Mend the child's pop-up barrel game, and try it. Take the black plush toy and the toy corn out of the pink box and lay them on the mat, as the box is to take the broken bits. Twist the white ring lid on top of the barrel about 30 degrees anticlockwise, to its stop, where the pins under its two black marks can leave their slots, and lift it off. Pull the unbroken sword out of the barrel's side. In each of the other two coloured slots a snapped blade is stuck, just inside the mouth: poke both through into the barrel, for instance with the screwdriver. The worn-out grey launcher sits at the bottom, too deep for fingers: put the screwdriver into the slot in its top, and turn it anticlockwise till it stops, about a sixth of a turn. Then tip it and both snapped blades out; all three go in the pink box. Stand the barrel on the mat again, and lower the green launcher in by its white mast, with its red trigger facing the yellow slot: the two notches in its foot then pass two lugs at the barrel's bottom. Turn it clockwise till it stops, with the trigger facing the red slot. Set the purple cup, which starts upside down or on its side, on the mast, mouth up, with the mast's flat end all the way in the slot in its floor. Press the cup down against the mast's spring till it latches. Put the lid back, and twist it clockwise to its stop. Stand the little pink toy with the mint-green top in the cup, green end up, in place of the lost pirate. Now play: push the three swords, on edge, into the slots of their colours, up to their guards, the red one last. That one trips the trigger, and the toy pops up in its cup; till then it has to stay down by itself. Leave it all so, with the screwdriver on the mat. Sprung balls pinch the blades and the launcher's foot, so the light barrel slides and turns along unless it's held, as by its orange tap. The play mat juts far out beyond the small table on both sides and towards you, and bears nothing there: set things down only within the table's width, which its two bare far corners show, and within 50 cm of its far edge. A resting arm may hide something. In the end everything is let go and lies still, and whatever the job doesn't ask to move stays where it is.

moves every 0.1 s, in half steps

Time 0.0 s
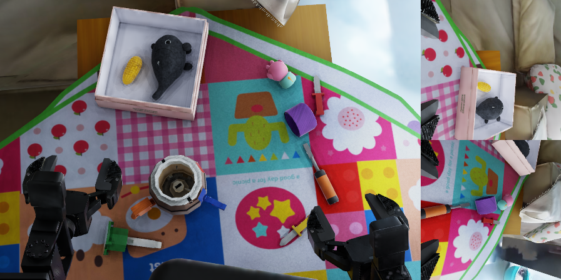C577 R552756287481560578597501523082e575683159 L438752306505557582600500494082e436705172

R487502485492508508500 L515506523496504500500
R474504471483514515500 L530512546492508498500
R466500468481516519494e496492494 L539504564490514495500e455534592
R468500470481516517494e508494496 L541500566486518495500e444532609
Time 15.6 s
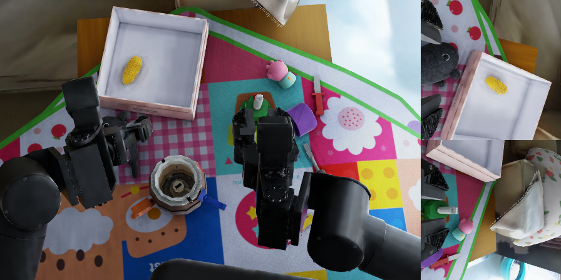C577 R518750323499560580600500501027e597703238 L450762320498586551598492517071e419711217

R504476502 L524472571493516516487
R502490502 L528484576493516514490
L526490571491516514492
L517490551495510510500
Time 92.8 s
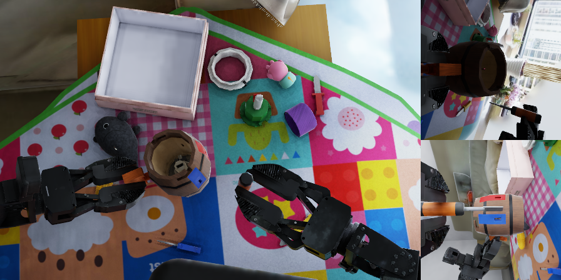C577 R508724287419525553446499416020e629663235 L465753294592530527534478408016e387688207

L524476539485474473490
L524476539485474473490
L524476539487474473490
L524476539487476473490
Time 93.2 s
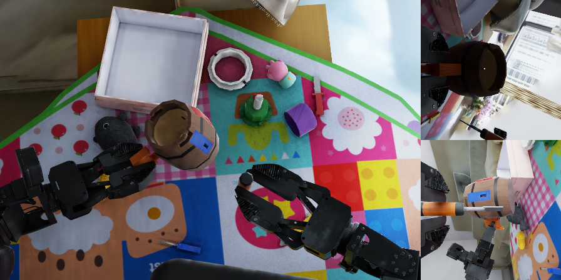C577 R508724287419525553446499416020e629663235 L469750301590519540545464418016e391693206

L524476537487476473490
L524476539487474475490
L524478539487474473490
L526476539487476473490e543532484
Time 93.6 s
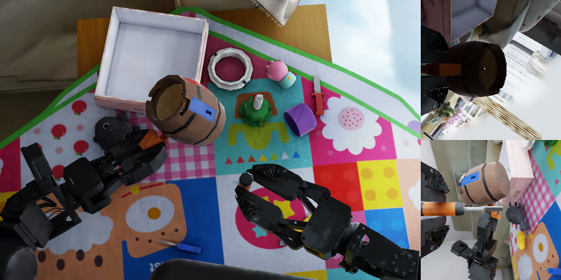C577 R508724287419525553446499416020e629663235 L473748310582509557551445434016e398698203

L522480539485474473490
L522476539487474473490
L522478539487474473490
L524478541487474473490
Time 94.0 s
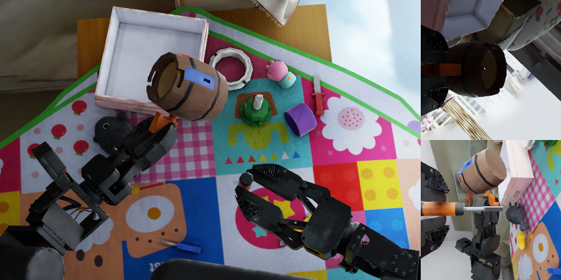C577 R508724287419525553446499416020e629663235 L477747317572504569552431450016e406704201

L522480541487474473490
L524480539490474471490
L522480539489474473490
L520484541487474473490
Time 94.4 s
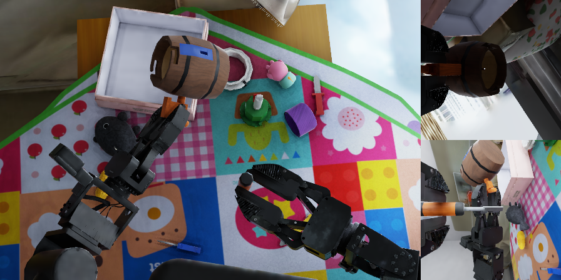C577 R508724287419525553446499416020e629663235 L482746325556501583545416470016e418710199

L518484541487474473490
L518484541489472473490
L518488541487472473490
L520490541487474473490
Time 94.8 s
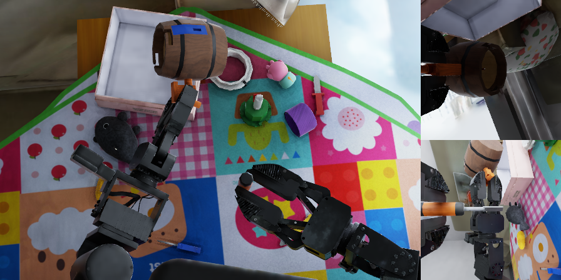C577 R508724287419525553446499416020e629663235 L485746333539502592534407488016e431714199

L520490541487474475490
L520488541489474475490e553510525
L520486541489474473490e546508531
L524488539489476473490
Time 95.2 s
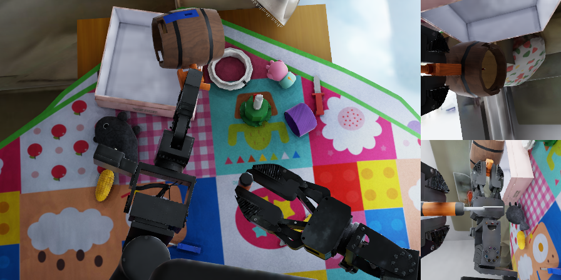C577 R508724287419525553446499416020e629663235 L487747340524507597520402502016e442716202

L520484531492482468490
L511484525492486466490e525502521
L499484518494490464490e499502518
L499480514498494464490
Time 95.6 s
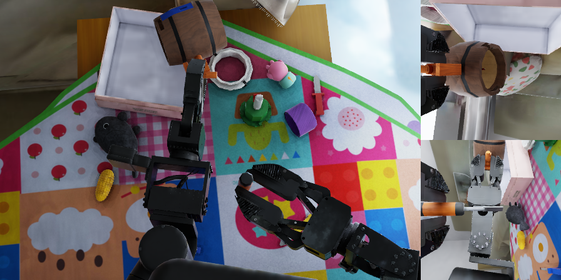C577 R508724287419525553446499416020e629663235 L490747344515511598494401512016e448716205

L497478510500496464490
L491480510498494462490
L490484507498494460490e479500509
L488484507498496462490e469502512
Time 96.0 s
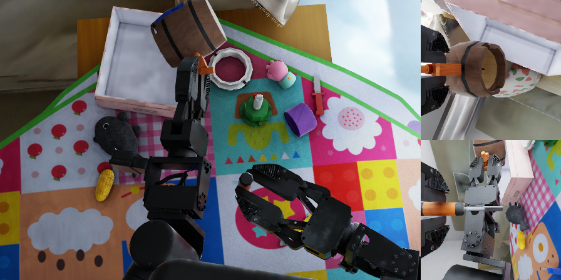C577 R508724287419525553446499416020e629663235 L489746345514511598466407515016e448716205

L485484511498498464490
L485480511500496462490
L479484511500494462490
L477488509498494462490e474500509
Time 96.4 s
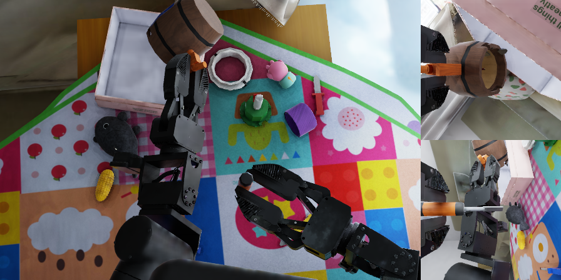C577 R508724287419525553446499416020e629663235 L486745346515510598439422517016e446716206

L476490509496496462490e463500512
L477488511498498464490
L475480513500496464490
L471486510498494466490
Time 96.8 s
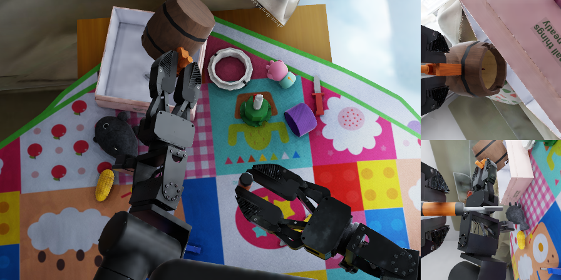C577 R508724287419525553446499416020e629663235 L482745347515509598423439518016e442716206

L482490507497496478490e467498510
L488488505499498482490e459498514
L490482507501500484490
L488480507503498482490
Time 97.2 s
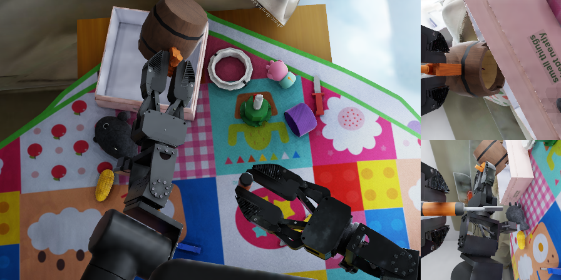C577 R508724287419525553446499416020e629663235 L478745348515510598413454518016e437715207

L486482507501498482490
L486488505499498482490
L486486505501498480490e496500500
L492484506503498488490
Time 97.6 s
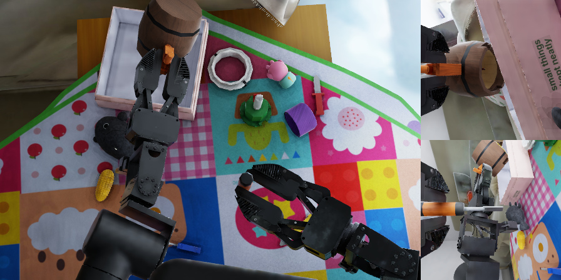C577 R508724287419525553446499416020e629663235 L476744348515510598408465518016e437715207

L496490506
L498490506
L498490506
L498490504
L498490504
L500490504
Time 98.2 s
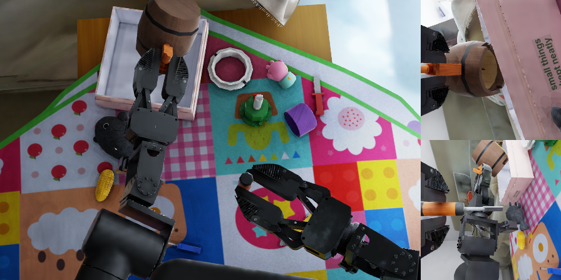C577 R508724287419525553446499416020e629663235 L475744348515509598408466517016e437715207

L500492504
L500494502
hold
hold
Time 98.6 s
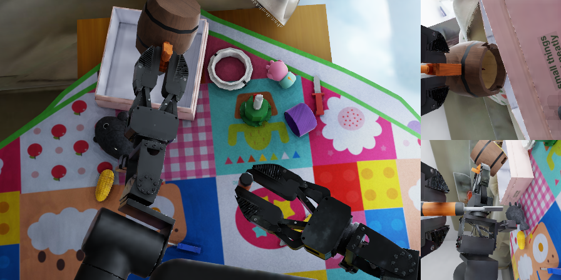C577 R508724287419525553446499416020e629663235 L475743349515509599408466517016e436715207

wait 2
L498486496503500510490
L496470494507502520490
L497476490512504529490
L497494486514504533490
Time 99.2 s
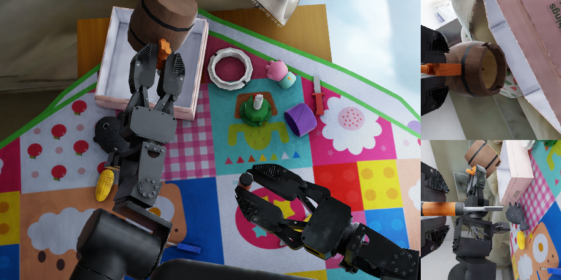C577 R508724287419525553446499416020e629663235 L474738348515504599414450515016e433715207

L497504486514504535490
L497502488514504535490
L497498488516504535490e463492510
L497500486516504535490e463492510
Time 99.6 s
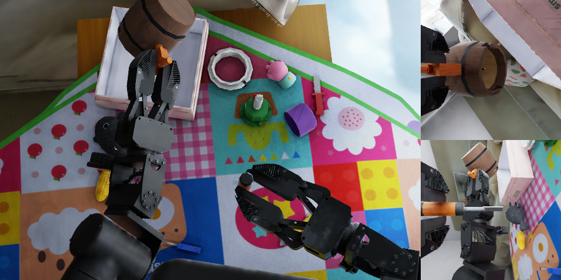C577 R508724287419525553446499416020e629663235 L473738345517497599430429509016e427714207

L499500488516504537490
L499500488516504535490
L497500486518504533490
L495500486518504535490
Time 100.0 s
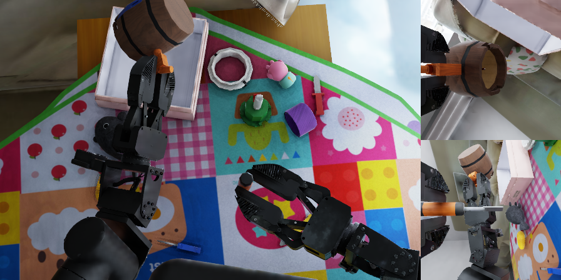C577 R508724287419525553446499416020e629663235 L472737342521488597450413501016e422712209

L497500486518506535490
L497498486518506533490
L497500486518506533490
L499500484520506533490
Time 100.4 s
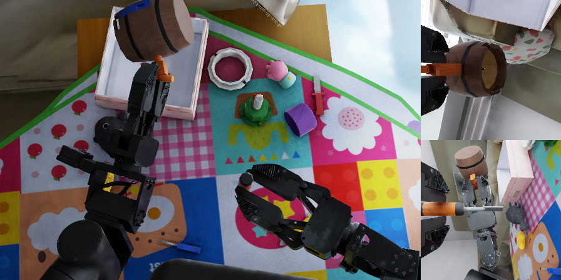C577 R508724287419525553446499416020e629663235 L473736339530481594472405489016e418711210

L497500484520506533490
L497502484520506533490
L497502484522506533490e490496503
L499502482522508531490e492496504
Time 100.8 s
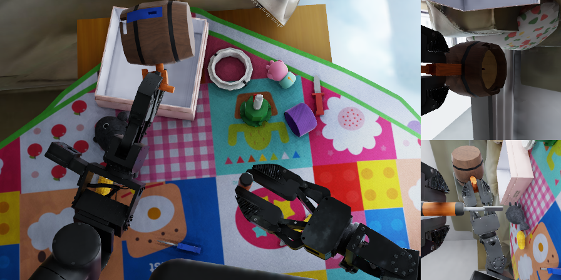C577 R508724287419525553446499416020e629663235 L473735335540475588494403475016e414709211

L497502482520508529490
L497504482520508531490
L499504480522508531490
L499504480522510531490
